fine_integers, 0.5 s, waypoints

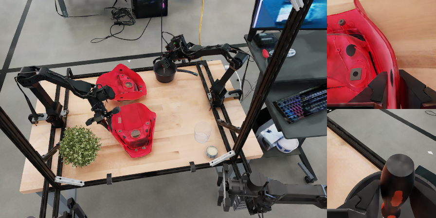R 275 -188 175, 60 56 -57, 69 -73 2, 23. L -142 162 109, -57 -31 -76, -9 94 -32, 6. Camera -888 5 1172, 61 -10 -79, -16 -99 0
27540,-18761,17480,-23438,-9441,-12365,2289,-14232,16186,10916,-116,-24810,4435,612

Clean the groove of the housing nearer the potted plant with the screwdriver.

29328,-20603,17625,-23439,-9363,-12401,0,-14228,16195,10905,-115,-24825,4420,0
